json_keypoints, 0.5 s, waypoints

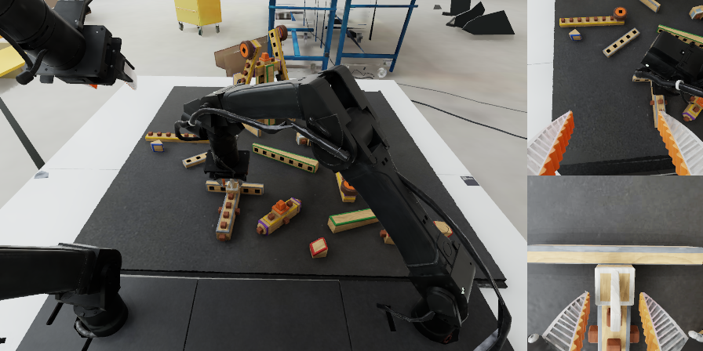R 333 95 71, 24 -3 -97, -6 -100 2, 39. L 214 254 383, 68 -9 -73, -11 -99 2, 63. Camera -218 11 557, 77 0 -64, 1 -100 1
{"right": {"points": [303.5, 99.3, 187.7, 334.3, 124.6, 70.8, 330.8, 65.9, 71.9]}, "left": {"points": [131.8, 265.2, 470.5, 209.2, 213.3, 384.3, 218.0, 295.6, 382.4]}}

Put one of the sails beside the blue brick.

{"right": {"points": [310.5, 98.1, 185.1, 343.3, 124.4, 69.0, 338.9, 66.8, 69.1]}, "left": {"points": [126.3, 268.1, 474.9, 206.5, 217.0, 390.8, 214.7, 299.9, 389.4]}}
